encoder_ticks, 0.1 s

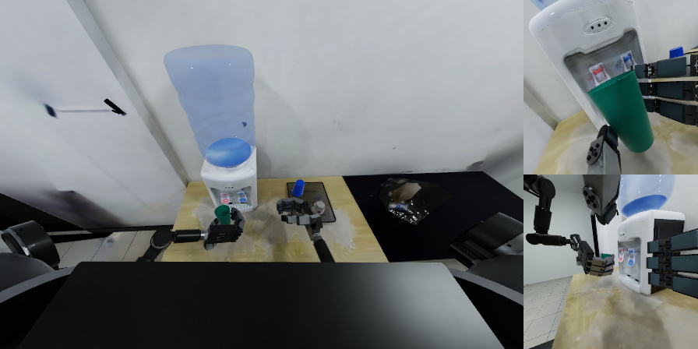R joints 76 -78 -112 -80 72 -36 18, 353 -99 255, -13 99 -5, -68 -5 73, 88, tips -109 -51 140, -141 -151 138, -115 -170 137, -90 -189 129. L joints -56 -77 -106 111 -72 -64 -13, 387 205 131, 92 34 -20, 37 -92 12, 46, tips -109 58 137, -124 131 132, -91 140 132, -61 150 124. Torso joints 105. Base. Camera 40 1 891, 66 0 -75, 0 -100 1
2907,1160,775,1143,2864,1642,2257,88,-109,-51,140,-141,-151,138,-115,-170,137,-90,-189,129,1408,1176,839,3311,1233,1320,1905,46,-109,58,137,-124,131,132,-91,140,132,-61,150,124,105,0,0,2048

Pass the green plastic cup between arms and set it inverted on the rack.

2907,1160,775,1143,2864,1642,2257,87,-109,-52,140,-141,-151,138,-115,-169,137,-90,-190,129,1401,1152,878,3295,1175,1358,1912,45,-110,57,137,-124,131,132,-91,140,131,-61,151,124,105,0,0,2048
